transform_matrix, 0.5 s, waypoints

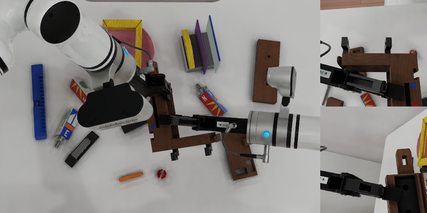R 350 -18 194, 16 94 -30, 23 -33 -91, 62. L 386 18 219, -2 -37 -93, -11 92 -37, 39. Camera 165 5 950, 27 0 -96, 0 -100 0
right matrix: 0.959 0.235 0.158 0.350 -0.072 -0.335 0.940 -0.018 0.273 -0.913 -0.304 0.194; gripper: 0.062
left matrix: -0.994 -0.107 -0.023 0.386 -0.091 0.925 -0.370 0.018 0.061 -0.366 -0.929 0.219; gripper: 0.039

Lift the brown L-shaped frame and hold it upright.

right matrix: 0.959 0.232 0.166 0.351 -0.081 -0.337 0.938 -0.015 0.273 -0.912 -0.305 0.194; gripper: 0.021
left matrix: -0.994 -0.108 -0.022 0.386 -0.092 0.924 -0.370 0.018 0.060 -0.366 -0.929 0.219; gripper: 0.000
